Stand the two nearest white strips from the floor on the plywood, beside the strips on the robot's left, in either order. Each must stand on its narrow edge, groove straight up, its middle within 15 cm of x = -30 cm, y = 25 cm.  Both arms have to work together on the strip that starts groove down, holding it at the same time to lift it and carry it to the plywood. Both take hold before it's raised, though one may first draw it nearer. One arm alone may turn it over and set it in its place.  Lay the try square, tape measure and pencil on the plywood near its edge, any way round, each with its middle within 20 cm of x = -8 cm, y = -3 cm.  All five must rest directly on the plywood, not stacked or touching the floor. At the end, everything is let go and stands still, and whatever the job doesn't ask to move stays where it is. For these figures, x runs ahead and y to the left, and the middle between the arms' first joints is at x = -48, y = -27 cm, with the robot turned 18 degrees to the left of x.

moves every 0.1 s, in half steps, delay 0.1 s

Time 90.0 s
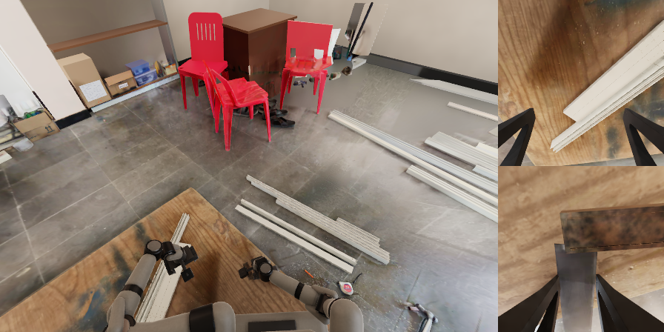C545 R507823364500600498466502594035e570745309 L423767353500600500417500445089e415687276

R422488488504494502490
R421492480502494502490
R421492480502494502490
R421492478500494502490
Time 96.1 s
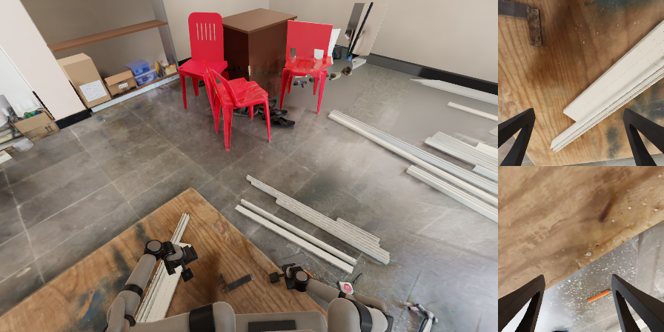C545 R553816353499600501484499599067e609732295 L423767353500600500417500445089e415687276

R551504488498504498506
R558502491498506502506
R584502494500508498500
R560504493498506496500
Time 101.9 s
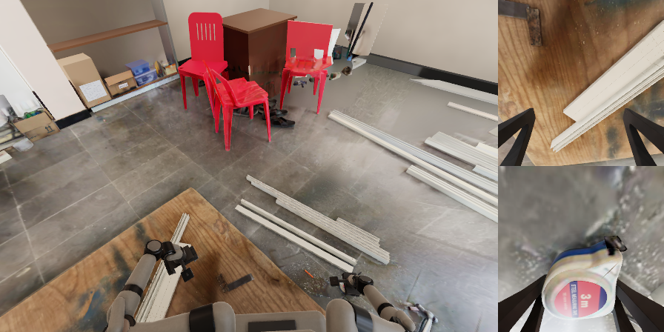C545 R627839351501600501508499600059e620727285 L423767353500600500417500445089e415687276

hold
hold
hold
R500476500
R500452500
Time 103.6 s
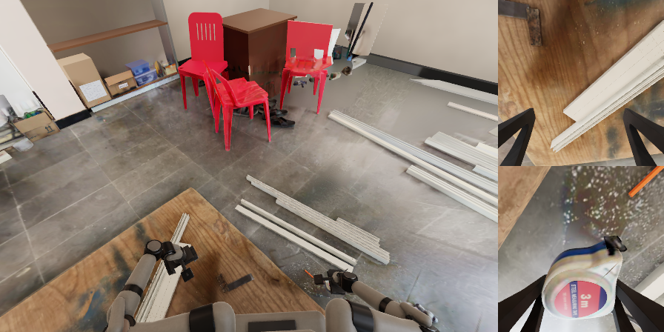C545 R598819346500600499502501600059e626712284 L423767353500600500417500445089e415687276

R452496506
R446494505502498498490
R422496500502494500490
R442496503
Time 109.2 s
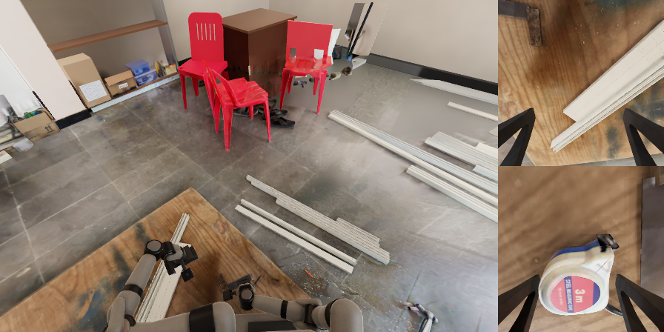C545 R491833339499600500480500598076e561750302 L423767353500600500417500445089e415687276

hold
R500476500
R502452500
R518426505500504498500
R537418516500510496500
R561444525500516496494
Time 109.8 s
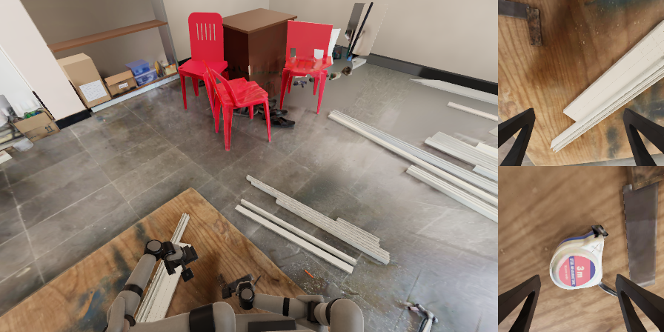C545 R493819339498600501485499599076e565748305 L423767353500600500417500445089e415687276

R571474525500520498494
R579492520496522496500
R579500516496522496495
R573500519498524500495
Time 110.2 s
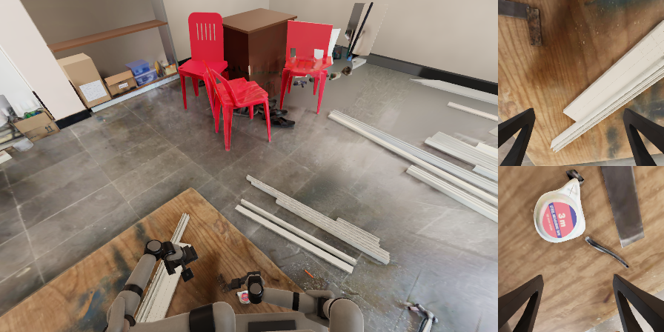C545 R506815344499600501498499600069e574745307 L423767353500600500417500445089e415687276

R575502524498526500500
R550508508496514498500
R548508502496514498494
R555504513498520500494
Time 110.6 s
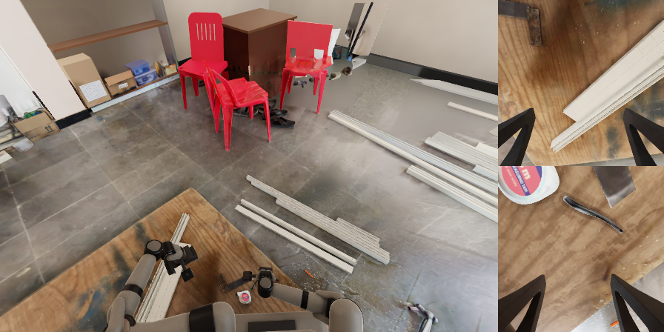C545 R517815348499600501511499599063e582745305 L423767353500600500417500445089e415687276

R575504524500526498500
R552508508498514498500
R544508502496514500495
R553504513498520502495
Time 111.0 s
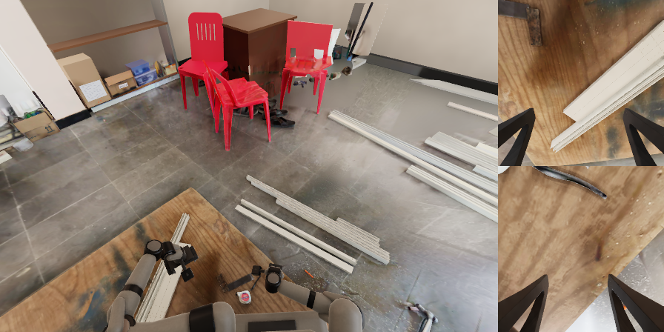C545 R527816352500600501524499597058e587745302 L423767353500600500417500445089e415687276

R573502523500524500500e527508475
R550506508498514498500
R542508500494514500494
R552506506496518502494
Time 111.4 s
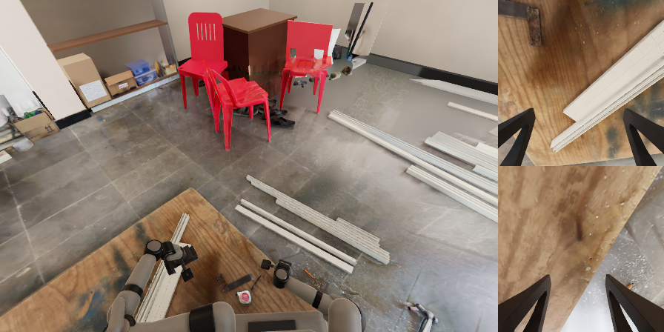C545 R538816357500600502536498593053e591746299 L423767353500600500417500445089e415687276

R571504519498524500500
R546506506496514500500
R540508502496514502494
R554506511496520502494
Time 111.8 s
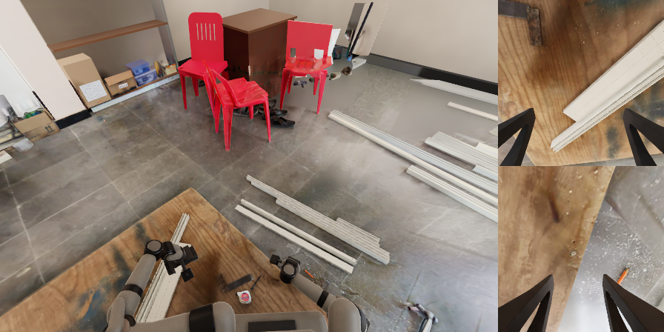C545 R549816361500600502547498588048e593747297 L423767353500600500417500445089e415687276

R571504517498524500500
R542504508498514500500
R540512504496514500495
R552516508496518502495
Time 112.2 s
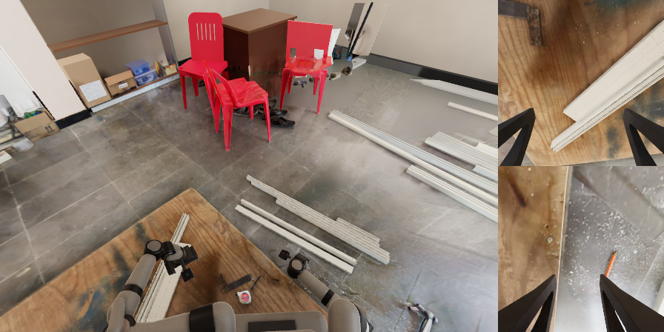C545 R560816365501600502559498581042e595747295 L423767353500600500417500445089e415687276

R567514519496522500500
R555526515498516500500
R542534510498510502500e483520487
R530534507498508504500
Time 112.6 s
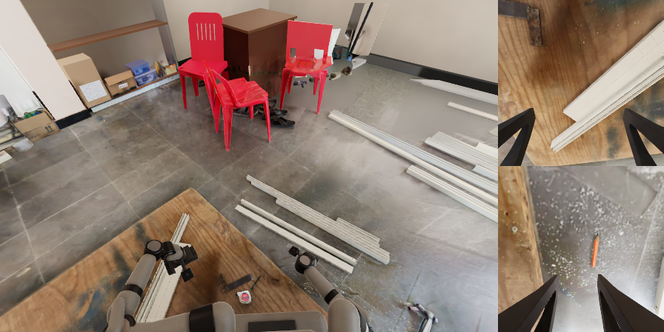C545 R574820369502600502569497572039e594749294 L423767353500600500417500445089e415687276

R518530503496506504500
R506518500
R502514502
R504518504
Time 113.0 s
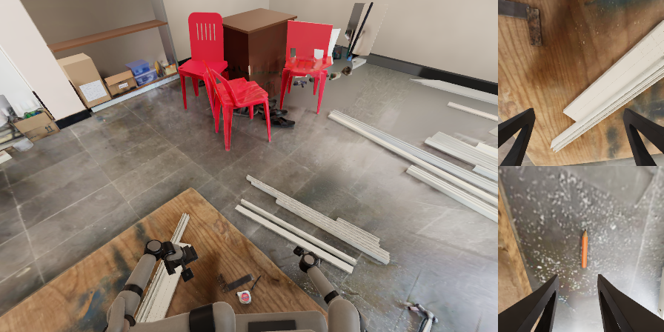C545 R578824370501600501571499570039e592751293 L423767353500600500417500445089e415687276

R506520502
R502518498498502502500
R498514500
R500512502
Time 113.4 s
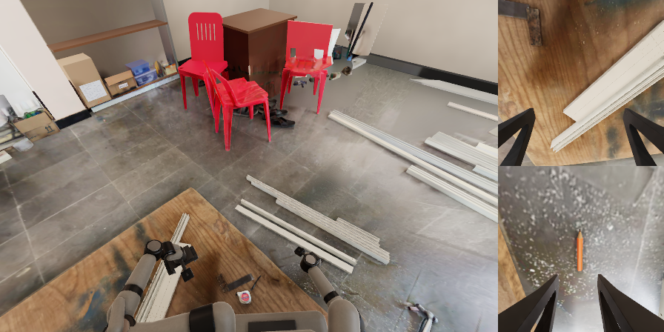C545 R580827371501600500572499569039e591752293 L423767353500600500417500445089e415687276

R500512502
R502514502
R498510500
R494504498
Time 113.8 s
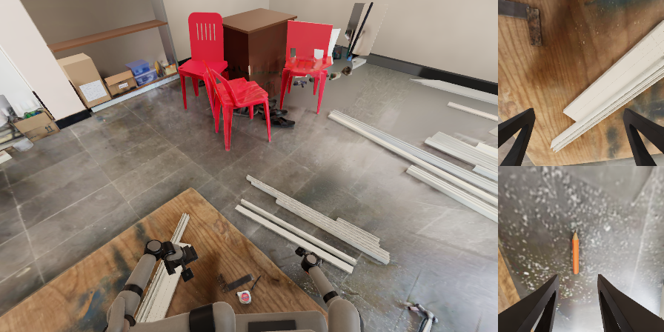C545 R581829371501600500572499569039e590752293 L423767353500600500417500445089e415687276

R492500500
R494502498
R494502498
R494502500
R494500500
R496500500
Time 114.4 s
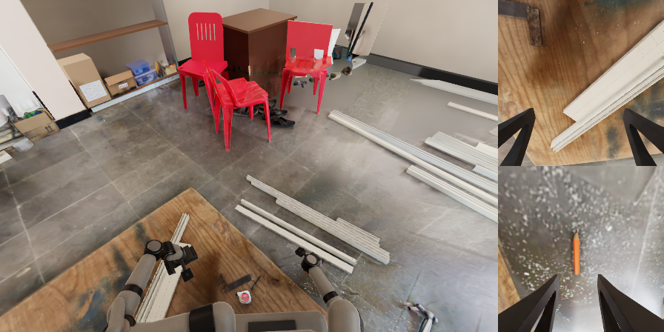C545 R581829371501600500572500569039e590753293 L423767353500600500417500445089e415687276

hold
hold
R498516500
R498530500
R500524498
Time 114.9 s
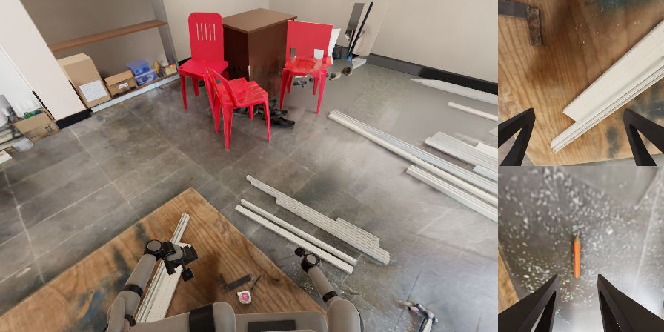C545 R580832372501600500572499570039e588753293 L423767353500600500417500445089e415687276

R500522496
R502522500502502500500
R502522500
R500520496
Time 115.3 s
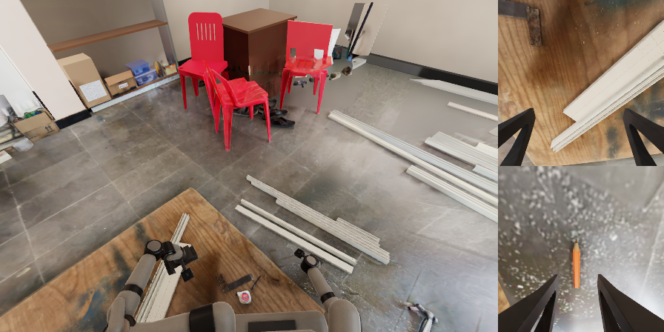C545 R580836371500600501572499569039e586754293 L423767353500600500417500445089e415687276

R500514498
R502512500
R502512500
R502514500
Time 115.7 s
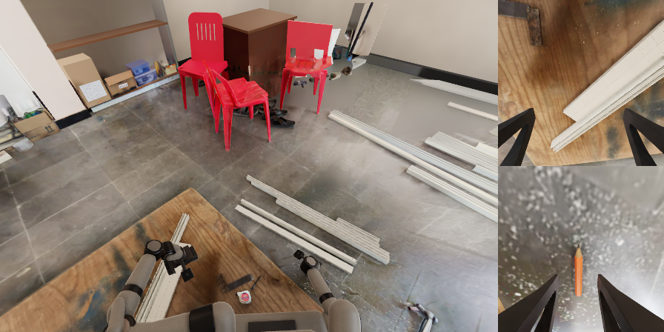C545 R580838371500600501572499569039e584755293 L423767353500600500417500445089e415687276

R502514500
R502510500500502500461
R502502500500502500461
R504500500500502500476
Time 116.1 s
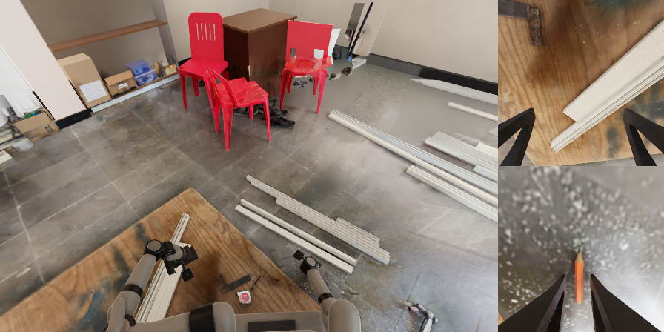C545 R580840371500600500572500569006e583755294 L423767353500600500417500445089e415687276

R504500500500500500494
R504500500500500500494
R504500500500500500494
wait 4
R500476500
R500454500
R498430498
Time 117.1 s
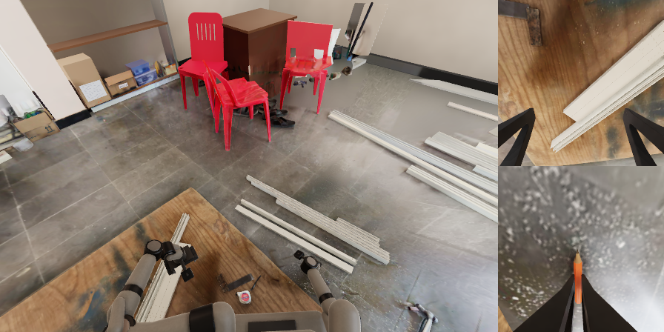C545 R580836371499600501573500569006e586754293 L423767353500600500417500445089e415687276

R496422496
R476422493500490496494
R455428488502482496494
R435460477500478500494
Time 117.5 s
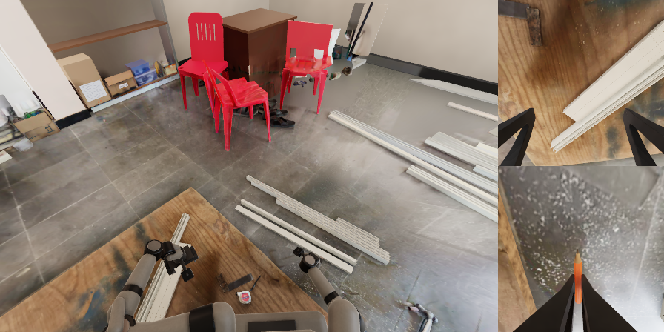C545 R576824369500600500570500572006e592751292 L423767353500600500417500445089e415687276

R435486475500480498494
R441498473500482498494
R433496475500480500494
R435494479502480498494
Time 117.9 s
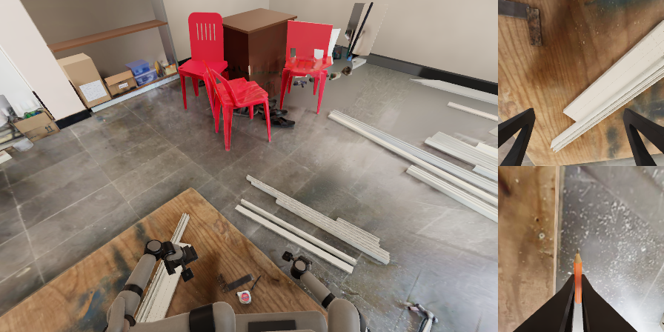C545 R562821363500600500558500581006e593750292 L423767353500600500417500445089e415687276

R433496479502480498494
R427494483502478500494
R427494483502478502494
R429494483502480500494
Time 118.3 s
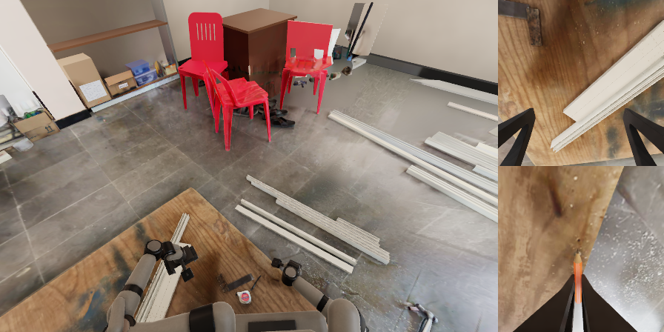C545 R547821357500600500544501590006e591750294 L423767353500600500417500445089e415687276

R431498479502480500494
R429496481502480500494
R431496483502480498494
R431504483502478498494
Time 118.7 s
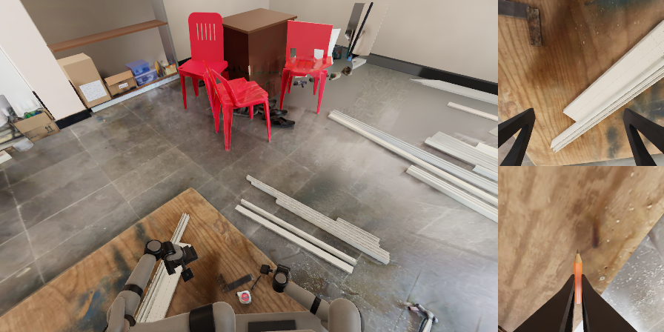C545 R533822352500600499530501595006e586751295 L423767353500600500417500445089e415687276

R433510485502480500494
R443514485502484500494
R458522492502488500494
R472530495502492500494
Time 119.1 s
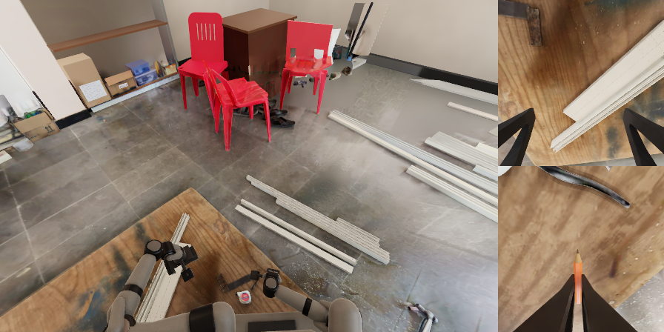C545 R523825350500600500520500598006e580752296 L423767353500600500417500445089e415687276

R484534493e477522477
R488528495502498500494e481520479
R488518495
R490514496
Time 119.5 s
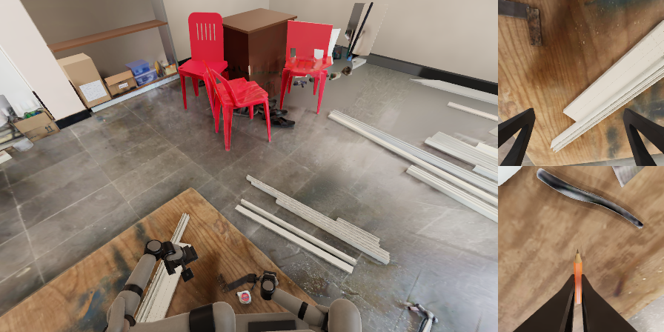C545 R521831348501600501517499598006e576755294 L423767353500600500417500445089e415687276

R496512500
R498514500
R498514500
R496514500
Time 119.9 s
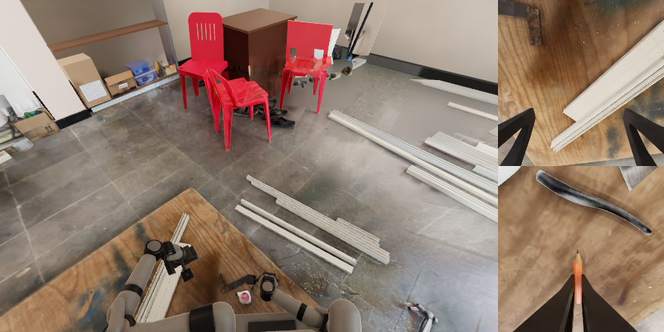C545 R521833348501600501518499598006e575756293 L423767353500600500417500445089e415687276

R496512500
R496506500500498500519
R496500500500498500519
R498500500500500500515
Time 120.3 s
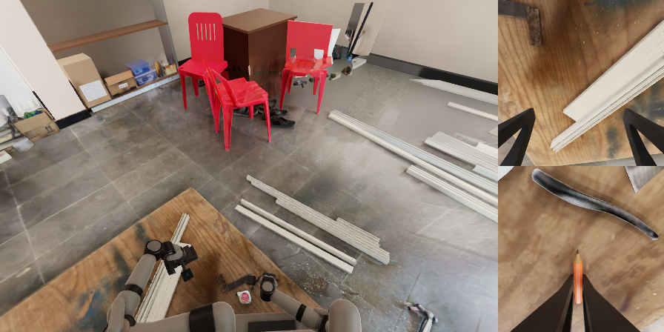C545 R520835348501600501517499599021e574756292 L423767353500600500417500445089e415687276

hold
hold
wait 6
R500476500
R500452500
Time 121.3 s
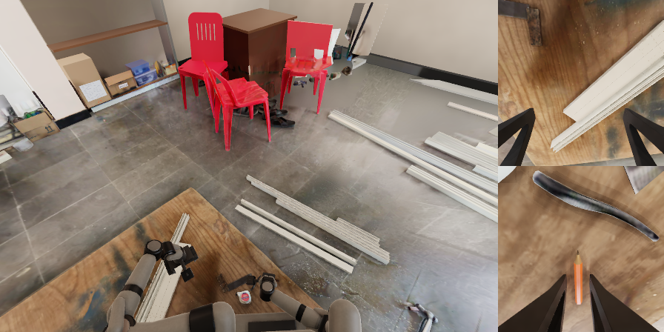C545 R520834348500600500518500598023e575755294 L423767353500600500417500445089e415687276

R508422506
R525410517502502500500
R549430528504510500510
R565456533504514500510
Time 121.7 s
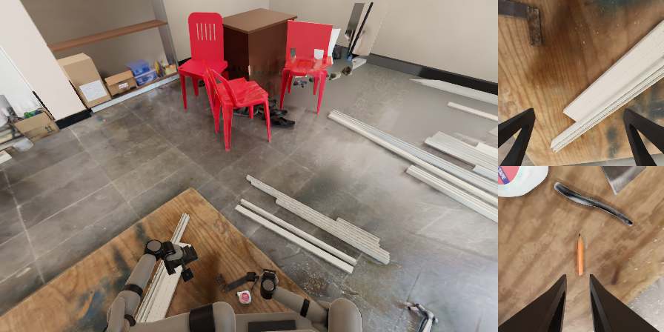C545 R521818350498600502519499598027e582751297 L423767353500600500417500445089e415687276

R567476527502514500506
R569490523502514502510
R567498527502516504510
R573506527502516504506
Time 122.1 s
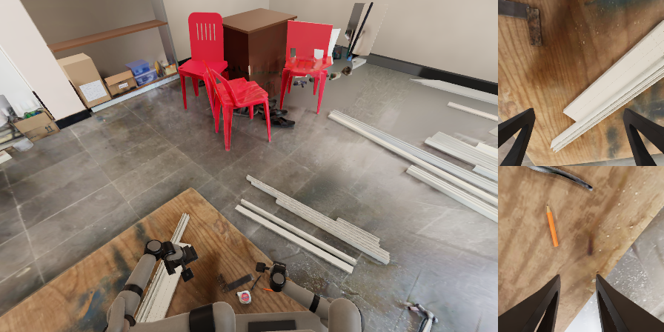C545 R533814356496600504529497596038e588749296 L423767353500600500417500445089e415687276

R569510523502516504510
R569506525502516502509
R569506527504516502506
R569506529504514502510
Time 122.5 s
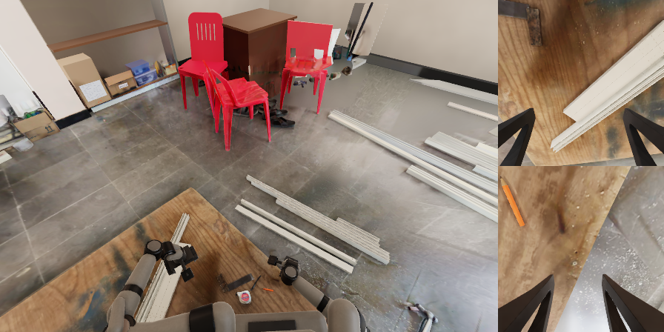C545 R548815364494600507542496591049e593750292 L423767353500600500417500445089e415687276

R569506527504514502510
R567506525504516504506
R569506527504516502510
R567506527504516502509
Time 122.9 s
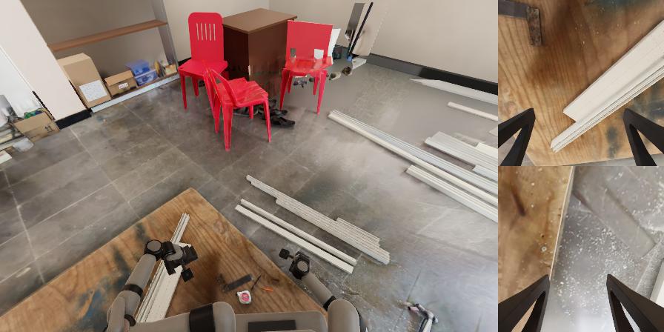C545 R561815371492599511552495585061e595751289 L423767353500600500417500445089e415687276

R567506529504514502506
R569506529504516502510
R565506529504516502510
R563506529504516504506
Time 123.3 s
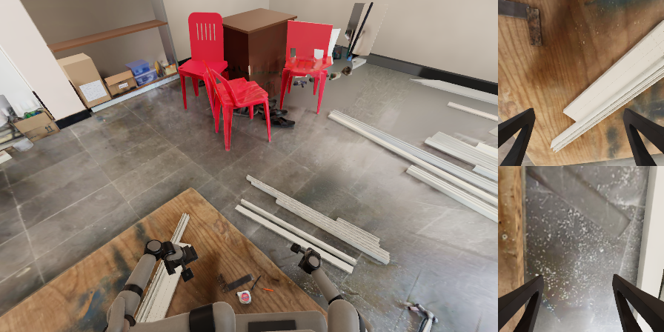C545 R576816377492599515561493579074e595752288 L423767353500600500417500445089e415687276

R563508531504516504510
R565508531506516502509
R561506531506514502505
R555512531506512500506
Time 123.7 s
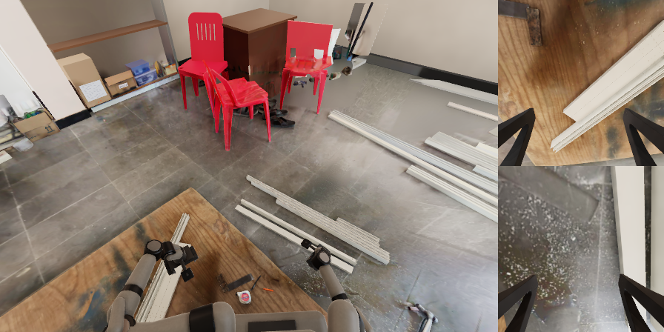C545 R589818382491598518570493571082e594753290 L423767353500600500417500445089e415687276

R549518528504508500506
R537516528504506502500
R533510526504506500500
R519502519
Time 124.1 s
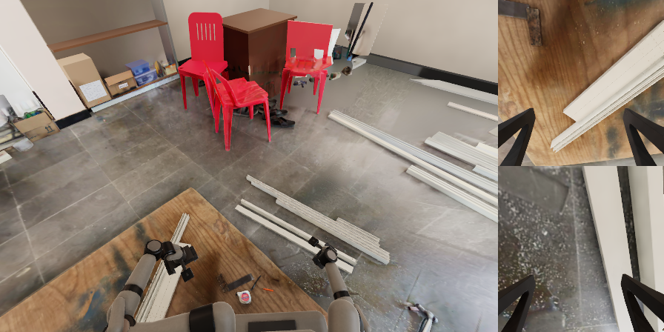C545 R598823386492598520574492567087e592752292 L423767353500600500417500445089e415687276

R511502515
R513506513
R518508511
R513506513
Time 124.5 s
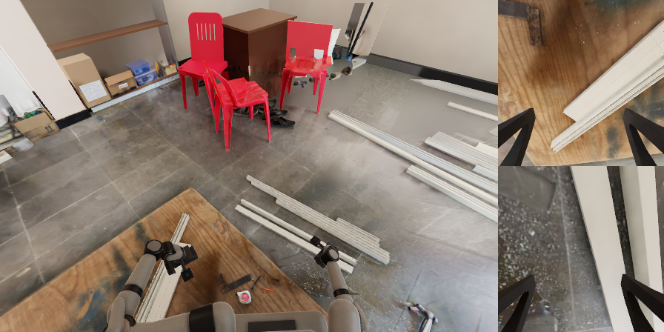C545 R600825388493598520574492567087e591752295 L423767353500600500417500445089e415687276

R509504512502502500500
R511502513
R511502513
R510502510
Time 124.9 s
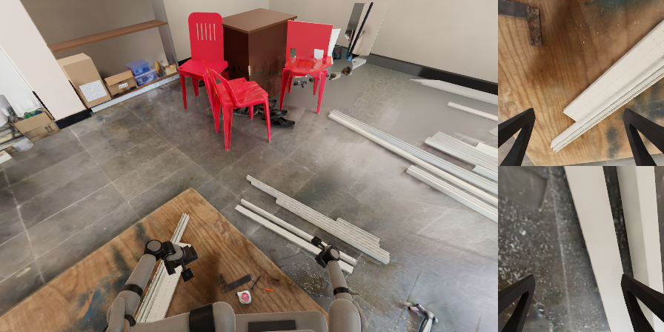C545 R601827389492598520575492566087e590751296 L423767353500600500417500445089e415687276

R506498508
R504494506
R504494506
R504494506
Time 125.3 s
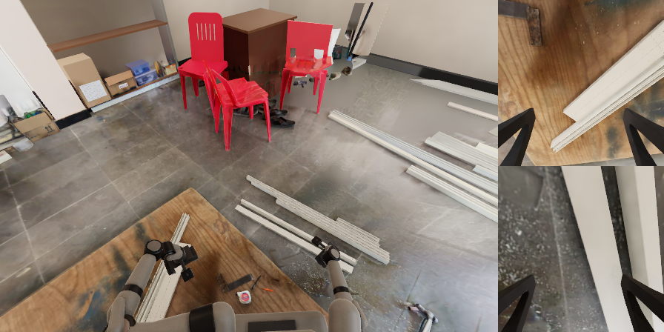C545 R602828389492598520575492566087e590751297 L423767353500600500417500445089e415687276

R502494506
R502496504
hold
hold
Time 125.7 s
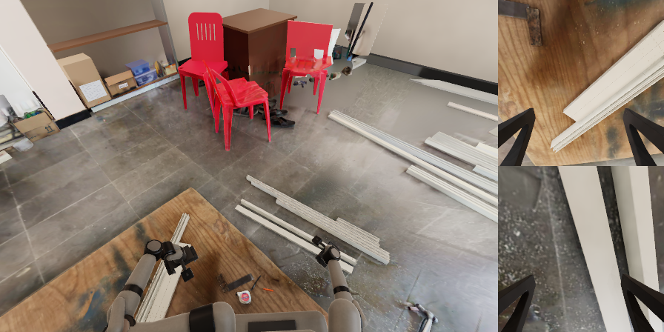C545 R602827390493598521575492566087e590751298 L423767353500600500417500445089e415687276

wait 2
R502520500
R504542500
R500552496
R496546498
